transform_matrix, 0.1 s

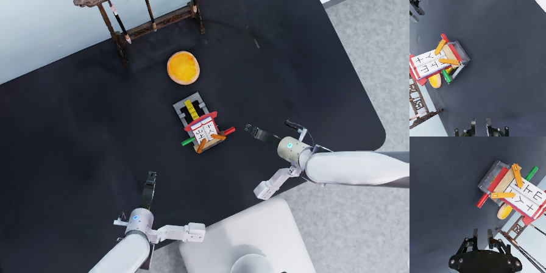R 434 -115 108, 57 36 -74, 43 64 64, 19. L 391 195 109, 57 -27 -78, -66 42 -62, 21. Camera 332 64 1274, 11 -4 -99, -34 -94 0
right matrix: -0.702 0.426 0.570 0.434 0.679 0.642 0.356 -0.115 -0.215 0.637 -0.740 0.108; gripper: 0.019
left matrix: -0.498 -0.657 0.566 0.391 -0.865 0.425 -0.268 0.195 -0.064 -0.623 -0.779 0.109; gripper: 0.021

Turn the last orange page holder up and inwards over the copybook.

right matrix: -0.691 0.442 0.571 0.436 0.695 0.622 0.360 -0.125 -0.197 0.646 -0.738 0.109; gripper: 0.021
left matrix: -0.497 -0.657 0.566 0.391 -0.865 0.424 -0.268 0.195 -0.064 -0.623 -0.779 0.109
